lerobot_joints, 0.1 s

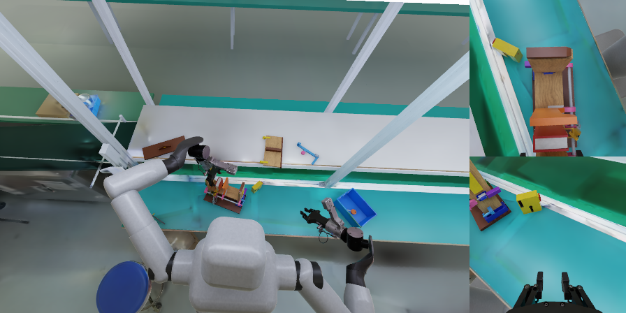R joints -57 41 50 -116 37 29 57, 283 -360 164, 56 55 -61, 58 -79 -18, 25. L joints -116 35 125 -91 -47 20 -63, 417 116 221, -9 -25 -96, -95 30 1, 69. Camera 12 8 1196, 49 1 -87, 6 -100 2
{"right_j1.pos": -57.0, "right_j2.pos": 41.5, "right_j3.pos": 50.2, "right_j4.pos": -116.0, "right_j5.pos": 37.0, "right_j6.pos": 28.7, "right_j7.pos": 57.0, "right_grip.pos": 36, "left_j1.pos": -116.2, "left_j2.pos": 34.8, "left_j3.pos": 125.1, "left_j4.pos": -91.3, "left_j5.pos": -47.0, "left_j6.pos": 20.5, "left_j7.pos": -63.3, "left_grip.pos": 97}

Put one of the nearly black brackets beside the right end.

{"right_j1.pos": -57.1, "right_j2.pos": 42.7, "right_j3.pos": 49.9, "right_j4.pos": -114.9, "right_j5.pos": 42.1, "right_j6.pos": 31.3, "right_j7.pos": 51.3, "right_grip.pos": 37, "left_j1.pos": -116.2, "left_j2.pos": 34.8, "left_j3.pos": 125.1, "left_j4.pos": -91.3, "left_j5.pos": -47.0, "left_j6.pos": 20.5, "left_j7.pos": -63.3, "left_grip.pos": 99}
